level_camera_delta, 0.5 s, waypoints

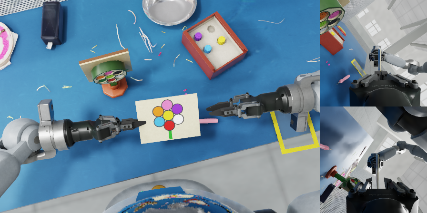R 131 845 222, -99 0 -16, 9 -82 -57, 30. L -45 845 194, 99 0 15, 8 -82 -57, 3. Camera 1021, 0 96 27, 100 0 0

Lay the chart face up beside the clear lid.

R454502488500501501501 L500500500500500500497
